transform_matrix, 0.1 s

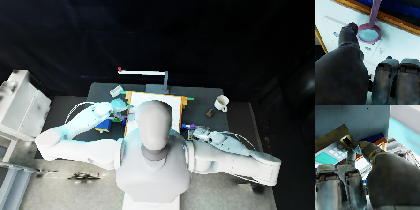R 205 -259 72, 0 29 -96, -87 -47 -14, 0, tips -37 -93 191, -38 -97 191, -24 -78 97, -3 -79 92, 16 -86 81. L 361 224 166, 14 -10 -99, 79 -59 17, 87, tips -58 51 196, -58 154 196, -24 80 99, -4 81 93, 14 86 82. Camera -173 -13 1281, 47 1 -88, 2 -100 1
right matrix: 0.494 -0.870 -0.002 0.205 -0.831 -0.473 0.293 -0.259 -0.256 -0.143 -0.956 0.072; gripper: 0.000; thumb: -0.037 -0.093 0.191; index: -0.038 -0.097 0.191; middle: -0.024 -0.078 0.097; ring: -0.003 -0.079 0.092; little: 0.016 -0.086 0.081
left matrix: 0.603 0.786 0.137 0.361 0.797 -0.595 -0.103 0.224 0.000 0.171 -0.985 0.166; gripper: 0.087; thumb: -0.058 0.051 0.196; index: -0.058 0.154 0.196; middle: -0.024 0.080 0.099; ring: -0.004 0.081 0.093; little: 0.014 0.086 0.082

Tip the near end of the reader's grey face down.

right matrix: 0.493 -0.870 -0.005 0.201 -0.832 -0.473 0.290 -0.259 -0.255 -0.139 -0.957 0.065; index: -0.038 -0.097 0.192
left matrix: 0.604 0.785 0.137 0.361 0.797 -0.596 -0.103 0.224 0.001 0.171 -0.985 0.166; gripper: 0.090; index: -0.058 0.153 0.196
